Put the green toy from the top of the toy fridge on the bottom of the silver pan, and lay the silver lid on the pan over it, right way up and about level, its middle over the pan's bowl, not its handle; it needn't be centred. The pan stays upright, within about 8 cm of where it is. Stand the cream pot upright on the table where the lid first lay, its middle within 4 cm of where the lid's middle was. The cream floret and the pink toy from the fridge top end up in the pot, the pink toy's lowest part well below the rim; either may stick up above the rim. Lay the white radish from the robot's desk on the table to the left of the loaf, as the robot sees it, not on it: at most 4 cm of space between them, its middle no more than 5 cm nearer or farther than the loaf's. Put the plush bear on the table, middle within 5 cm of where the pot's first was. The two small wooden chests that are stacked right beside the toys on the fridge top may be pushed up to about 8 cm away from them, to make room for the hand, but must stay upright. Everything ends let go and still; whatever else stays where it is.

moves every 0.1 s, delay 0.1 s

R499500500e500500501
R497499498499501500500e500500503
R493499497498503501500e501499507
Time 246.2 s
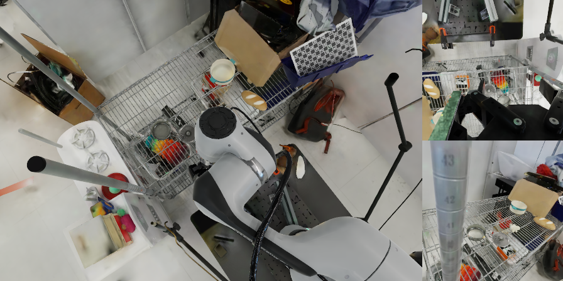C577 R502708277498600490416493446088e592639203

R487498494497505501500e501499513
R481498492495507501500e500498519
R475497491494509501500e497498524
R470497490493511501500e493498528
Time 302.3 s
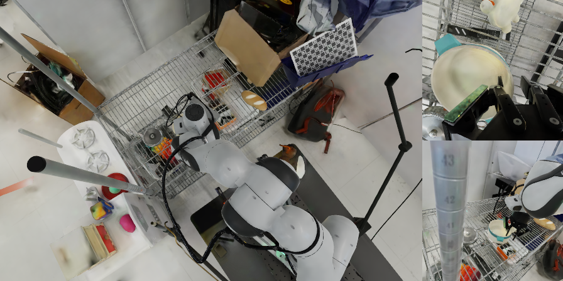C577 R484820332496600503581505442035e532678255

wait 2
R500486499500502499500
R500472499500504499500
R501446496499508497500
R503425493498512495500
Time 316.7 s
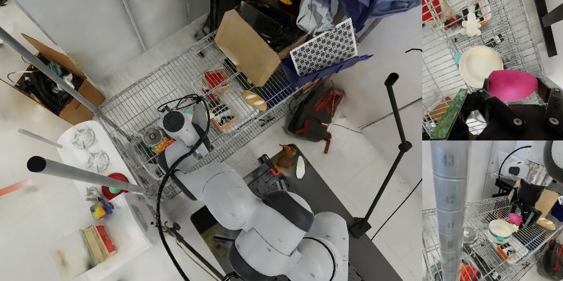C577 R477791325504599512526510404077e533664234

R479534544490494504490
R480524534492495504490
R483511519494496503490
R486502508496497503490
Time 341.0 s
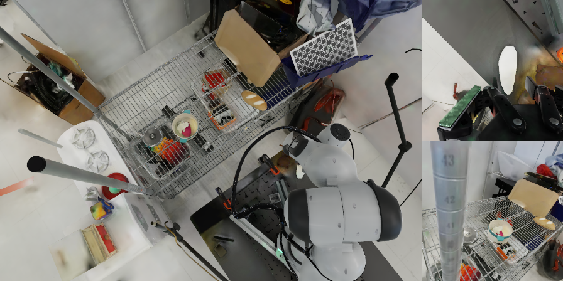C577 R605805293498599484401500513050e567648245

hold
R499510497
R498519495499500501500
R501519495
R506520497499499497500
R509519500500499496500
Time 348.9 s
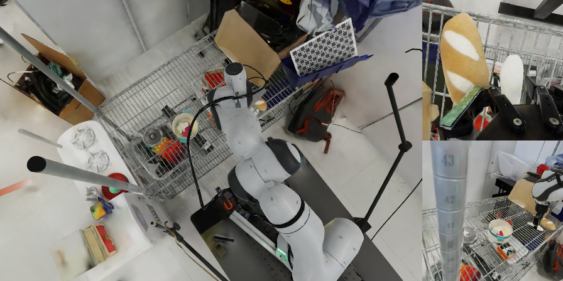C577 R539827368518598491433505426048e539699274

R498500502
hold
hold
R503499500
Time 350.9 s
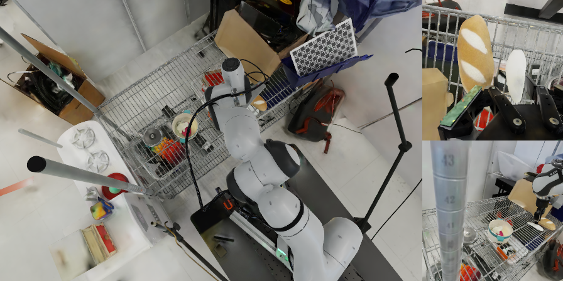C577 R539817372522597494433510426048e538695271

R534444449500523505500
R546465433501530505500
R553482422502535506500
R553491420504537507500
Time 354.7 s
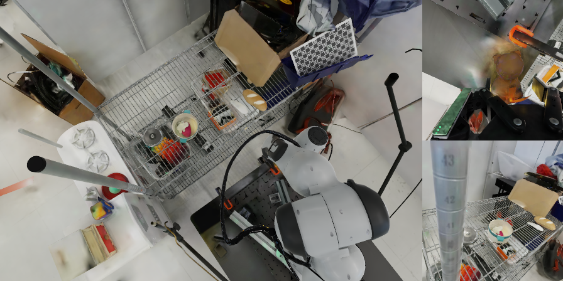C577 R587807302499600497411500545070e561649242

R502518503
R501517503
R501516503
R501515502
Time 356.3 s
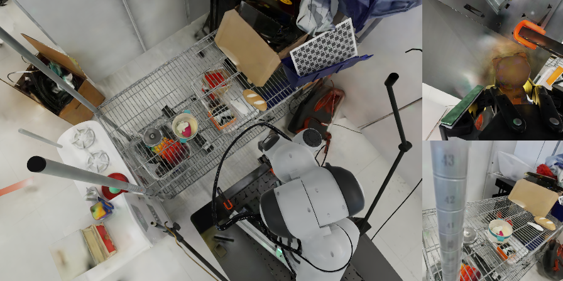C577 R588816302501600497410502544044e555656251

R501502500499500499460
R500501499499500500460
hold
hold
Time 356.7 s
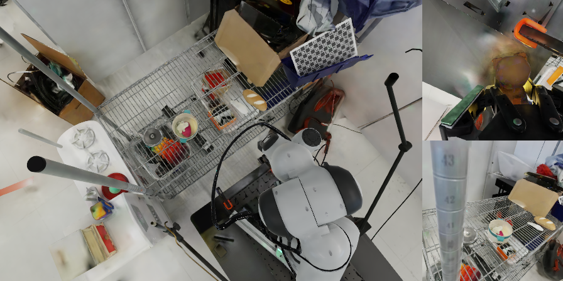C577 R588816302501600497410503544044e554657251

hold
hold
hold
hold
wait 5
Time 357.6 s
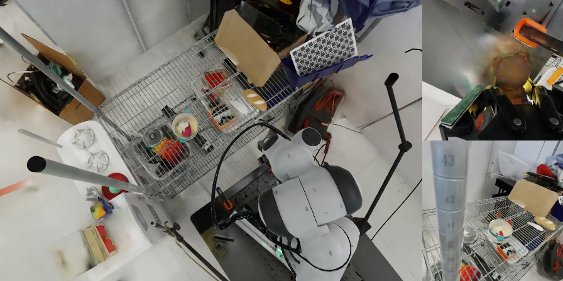C577 R588816302501600496410503544044e554657251

hold
R498479507
R495457516
R485444531
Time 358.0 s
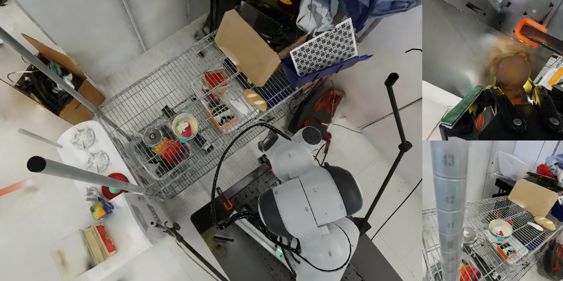C577 R589814303503600494410505544044e555656250

R469439542504501503490
R459455543504501505490
R458471542503501505490
R461484541502500503490
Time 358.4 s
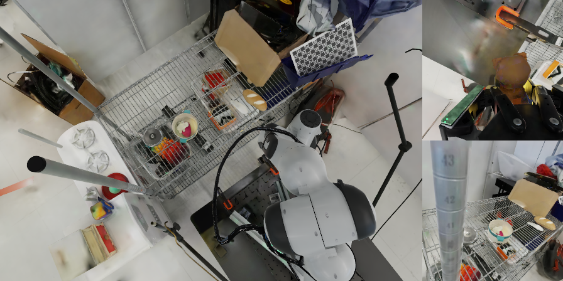C577 R584800314503600495410505544044e556651242

R473490533
R474495534
R473498537
R470498543
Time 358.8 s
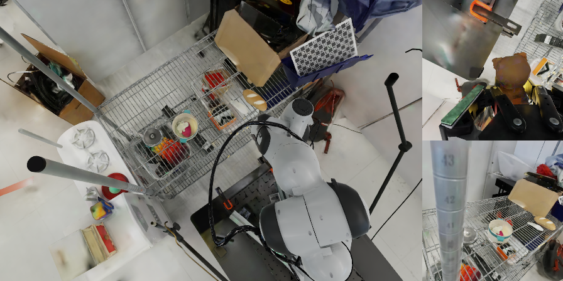C577 R575797322502600495410504544044e553652242

R475499537
R474499539504498501490
R471499541506496502490
R466498545508494503490
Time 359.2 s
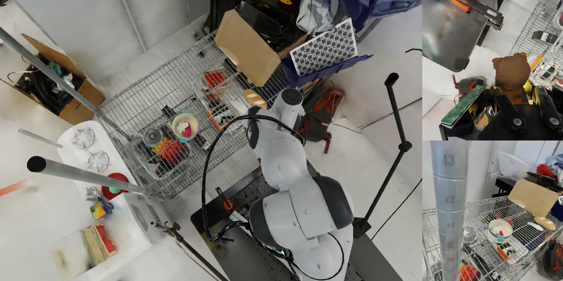C577 R569797331503600495410505543044e548657245

R470497539507495504490
R470497540508493504490
R469497543509492504490
R466496548510491504490
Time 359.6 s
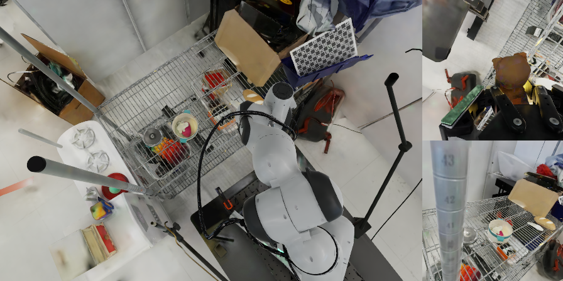C577 R561798340503600499408503539044e545660248

R472496542509492504490
R471496544510492503490
R470495546511491503490
R466494551512490504490
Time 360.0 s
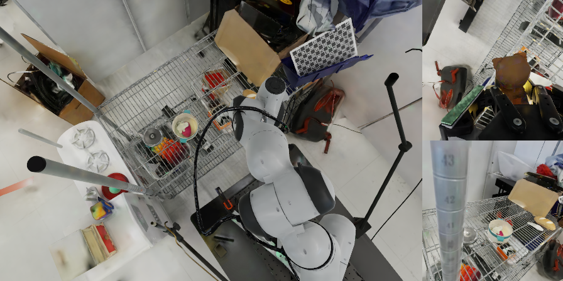C577 R554798349501600504406500533044e543664251

R471494543510492504490
R470494545510492504490
R469494547511491504490
R465493552512490504490
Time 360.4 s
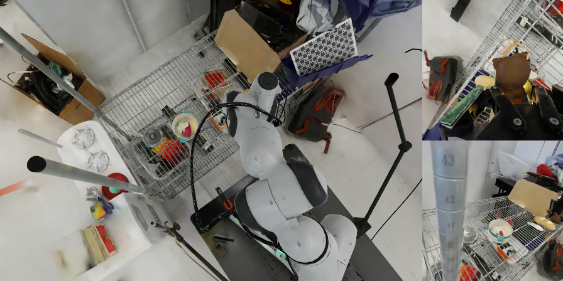C577 R547798358499600510404497526044e541668254

R470493545510492503490
R469492546511492503490
R467492548511491504490
R463491552512490504490
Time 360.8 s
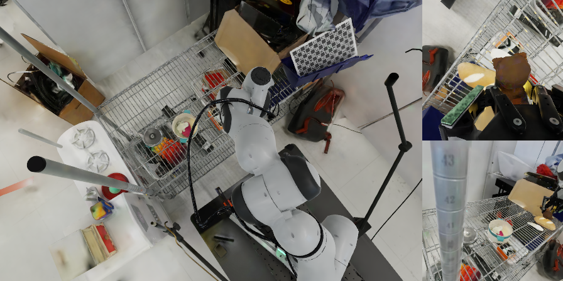C577 R540799368498599515402495519044e540673258

R469491545511492504490
R469491547511492504490
R467492549512491504490
R463491554512490504490
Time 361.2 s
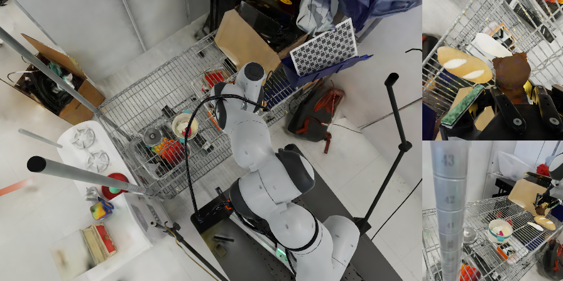C577 R533799377495598520401493512044e539678262

R469491546511492504490
R470497547510493504490
R470503548510494504490
R468507552510494504490
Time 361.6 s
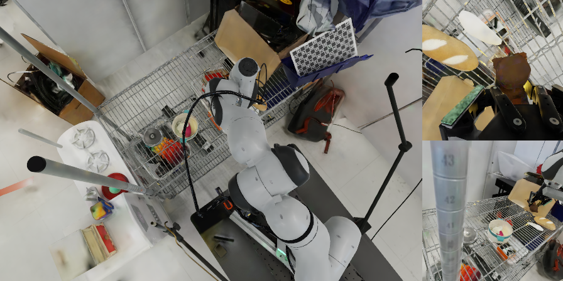C577 R526801386493597524401491505044e538685266

R472504545509495504490
R473509545508496503490
R474513545507497504490
R472517546506498504490
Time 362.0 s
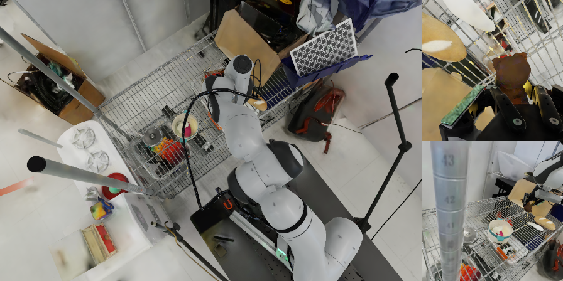C577 R522807395492596527400491501044e539695272

R475512540505499504490
R476511537505500504490
R477508533505499504490
R478505531505499504490
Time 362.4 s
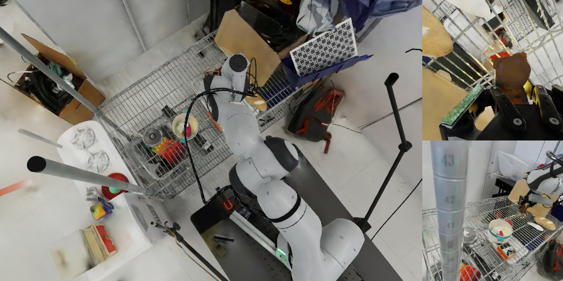C577 R519816402492596528400491501044e540707277

R479501528504499504490
R481498525504499504490
R483495523504499504490
R484493521505499503490
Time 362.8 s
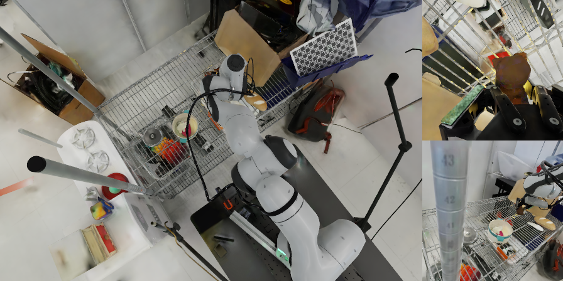C577 R517822405491596528400491501044e543716280

R485491520505499503490
R485491518504499503490
R486492517504499503490
R486494516504499503490
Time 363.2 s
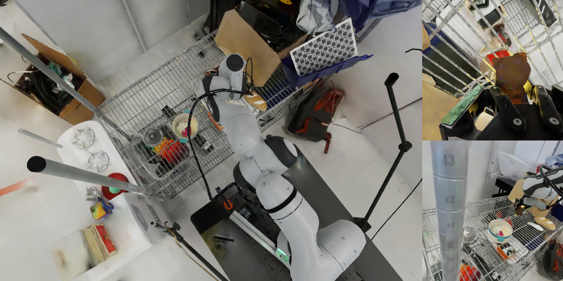C577 R516824407491595528400490501044e544720281

R487493514504499503490
R488493513504499502490
R489493511504499502522
R489493510503499502522
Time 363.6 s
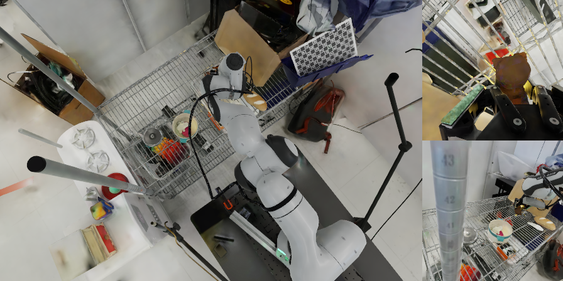C577 R516824409490595529401490501044e545722281

R489493509503499502522
R489491510504499502515
R490487511504499502506
R492486510504500502500
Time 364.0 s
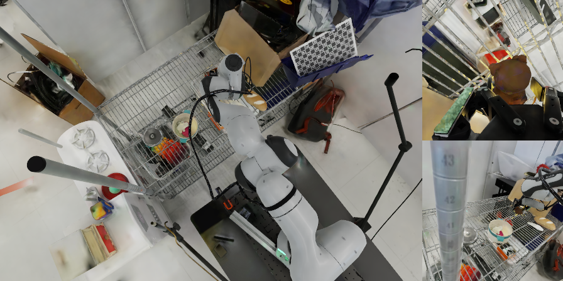C577 R515826409490595529401490500066e546724282

R496489508503500502500
R499494504
hold
hold
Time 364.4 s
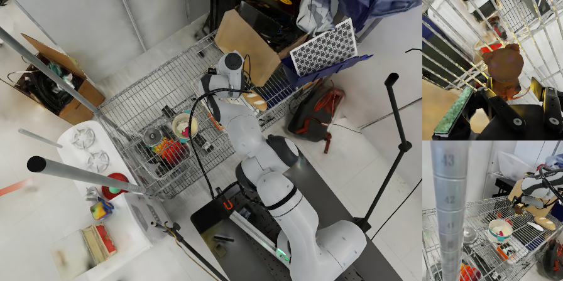C577 R513823412489594532401488500066e546724282

R500500498
R500500498
R501500498
R501500498
R501499498
R501499498
R501499498
R501499498
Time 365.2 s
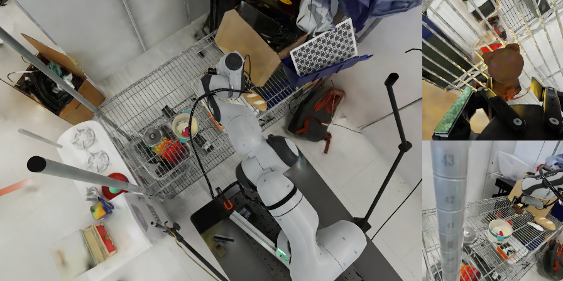C577 R513823412488594532401488500066e547724282

R500499498
hold
hold
hold
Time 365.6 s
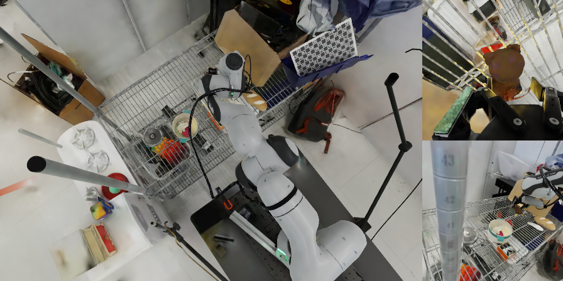C577 R513823411488594532401488500066e546723282

hold
hold
hold
hold
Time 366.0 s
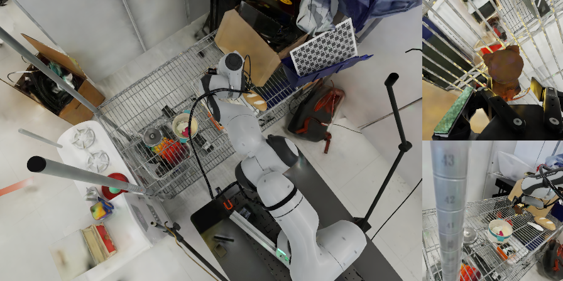C577 R513823411488594532401488500066e546723282

R502488497
R503476493
R506462485
R508452478
R512449470
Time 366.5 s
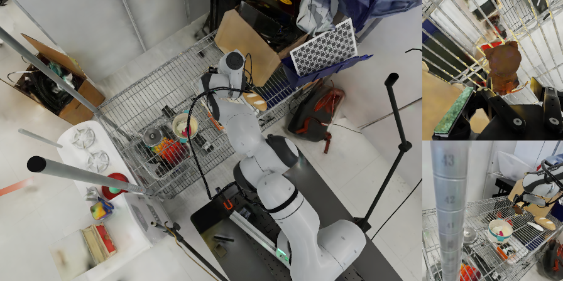C577 R514817410488594533401488499066e544716280

R516450465
R517459466
R517467469
R514480479
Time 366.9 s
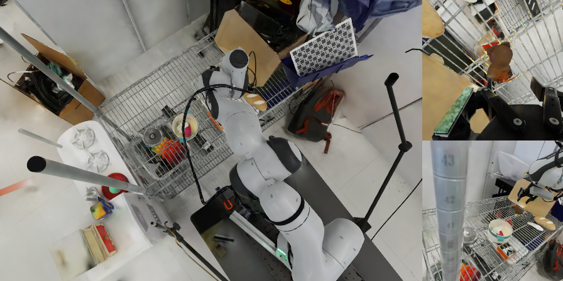C577 R516803403488594533401487499066e540700275

R512489487
R509495495
R507497500
R505497503
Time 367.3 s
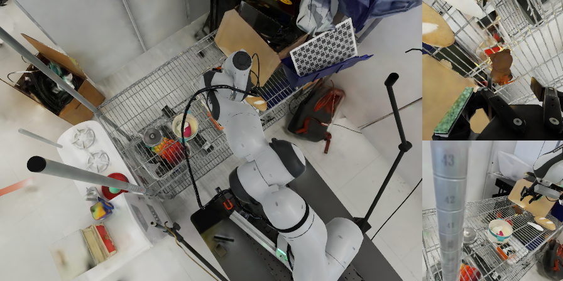C577 R518800398488594531401487499066e539692271

R504496504
R503496504
R502497503
R501499502
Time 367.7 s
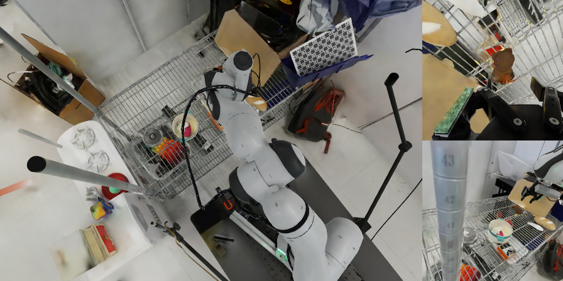C577 R519799399488594532401488500066e539692271

hold
hold
hold
hold
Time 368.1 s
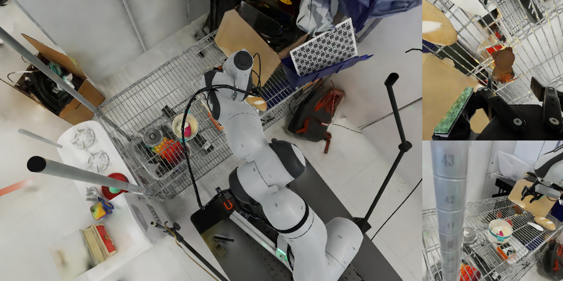C577 R519799399488594532401488500066e539692271

hold
hold
hold
hold
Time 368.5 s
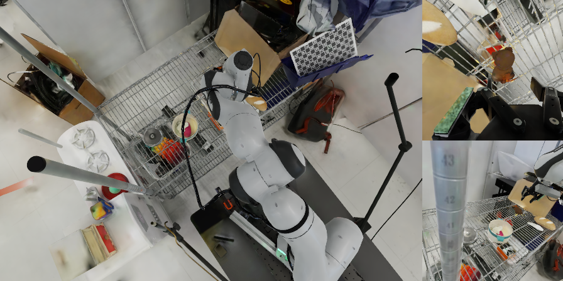C577 R519799399488594532401488500066e539692271

hold
hold
hold
hold
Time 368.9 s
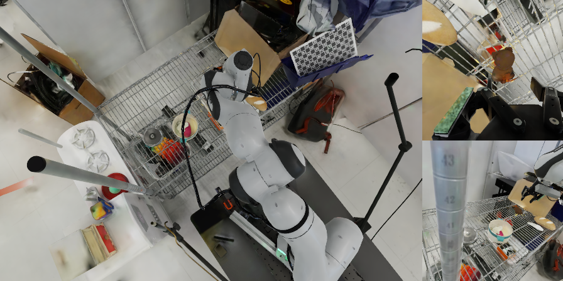C577 R519799399488594532401488500066e539692271

done
